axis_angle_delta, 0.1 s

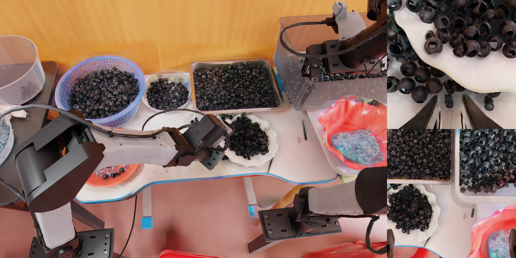R 272 -348 297, 45 1 -89, 0 -100 -1, 98. L 228 -100 28, 37 -46 -81, -77 -64 1, 20. Camera -110 5 708, 52 -6 -85, -11 -99 1

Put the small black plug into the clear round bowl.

right position: 0.0 0.0 0.0
left position: -0.1 0.7 -2.3; rotation: 0.88 0.46 0.14 3.5; gripper: 1.9
